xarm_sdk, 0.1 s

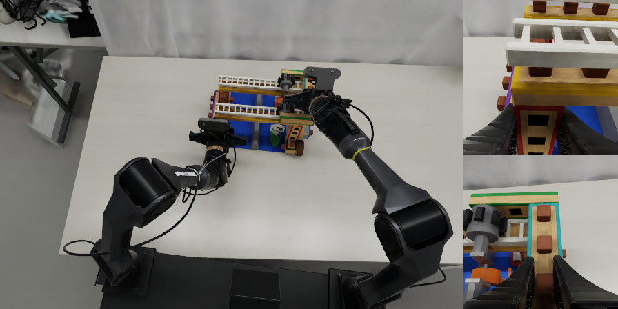R 474 -138 221, 71 2 -70, 3 -100 0, 15. L 421 103 110, 92 2 -40, 2 -100 -1, 31. Camera -38 35 950, 39 3 -92, 11 -99 2
right.set_servo_cartesian([473.7, -137.9, 220.8, 179.9, -45.4, 1.8])
right.set_gripper_position(127)
left.set_servo_cartesian([421.4, 103.1, 109.6, -179.2, -66.4, 0.7])
left.set_gripper_position(267)

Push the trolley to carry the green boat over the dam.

right.set_servo_cartesian([463.5, -138.7, 219.9, 179.3, -45.0, 2.7])
right.set_gripper_position(125)
left.set_servo_cartesian([411.8, 103.1, 109.6, -179.5, -66.6, 1.2])
left.set_gripper_position(0)
